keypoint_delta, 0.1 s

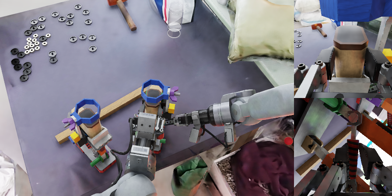R 49 927 502, -90 43 8, -41 -76 -51, 18. L 16 769 480, 16 17 97, 99 0 -16, 42. Camera 1030, 0 84 55, 100 0 0

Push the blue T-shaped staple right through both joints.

R500500500505509506495491494 L500500499512500499489500503
